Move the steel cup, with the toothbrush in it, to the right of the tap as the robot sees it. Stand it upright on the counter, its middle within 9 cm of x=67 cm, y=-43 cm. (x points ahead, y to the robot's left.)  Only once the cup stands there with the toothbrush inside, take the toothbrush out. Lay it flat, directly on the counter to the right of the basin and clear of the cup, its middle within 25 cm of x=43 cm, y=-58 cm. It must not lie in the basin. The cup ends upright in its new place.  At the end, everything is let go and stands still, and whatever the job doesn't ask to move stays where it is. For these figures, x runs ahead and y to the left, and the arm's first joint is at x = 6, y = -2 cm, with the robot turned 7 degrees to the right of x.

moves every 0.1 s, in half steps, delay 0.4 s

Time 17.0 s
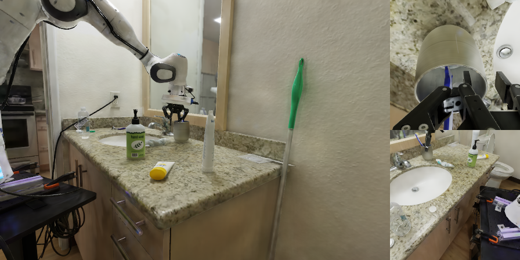C508 R475534510491595531400491500036e388429428

R498496499
R498496499
R498496499
R498498499
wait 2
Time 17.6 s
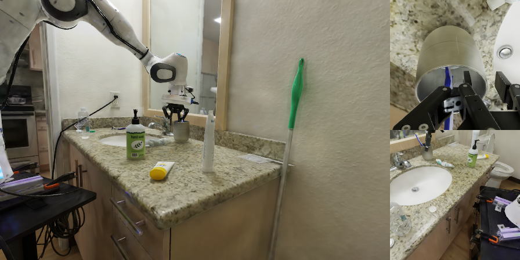C508 R475534510492595531400491500036e388428428

R498484492504504499500
R501466487508506498500
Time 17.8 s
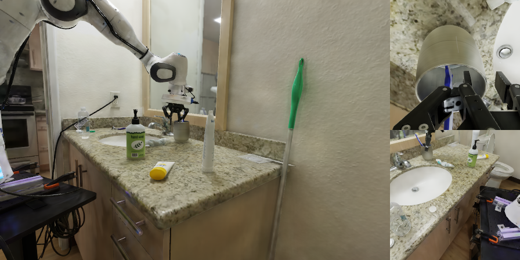C508 R475534510492595531400491500036e388428428

R509438486519510493510
R514416489529514491510
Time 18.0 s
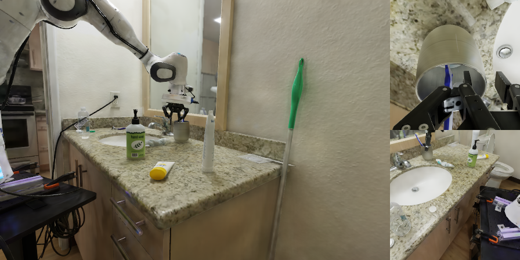C508 R475534510492595531400491500036e387428428

R525412502538518489508
R533416517542518486500
R533434525540518486500
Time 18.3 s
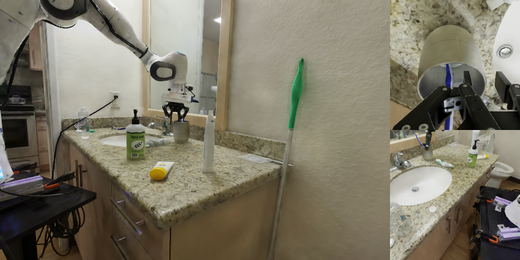C508 R476532510492595532400492501037e387427427

R534448529536516485500
R527464527530512489500
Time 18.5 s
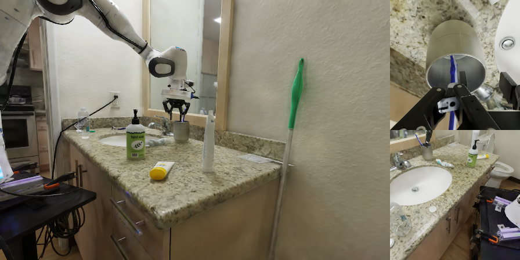C508 R478525509495592538400493505046e385424425

R523474521524510490500
R515484511517506492500
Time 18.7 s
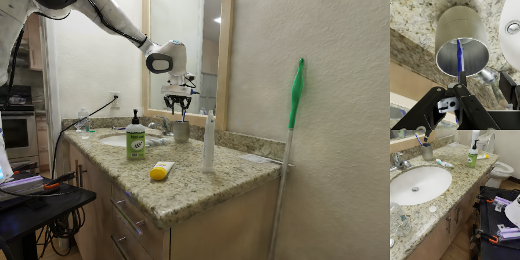C508 R480518510500588547401495509046e383422422

R512492505511504493500
R507496503507502494500
